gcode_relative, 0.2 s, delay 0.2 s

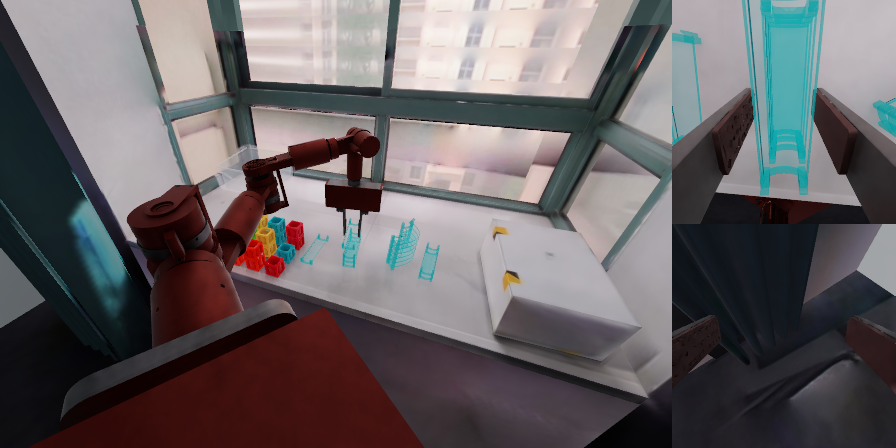R 613 -404 -99, 76 1 -65, 1 -100 0, 94. L 494 631 88, 1 0 -100, 73 -68 0, 40. Base. Head 58 33. Camera 78 45 589, 43 71 -55, 86 -52 0

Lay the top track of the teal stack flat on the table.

T2 G91 G1 X-0.5 Y-0.6 Z0.3 A0.0 B0.0 C0.0 S30.2
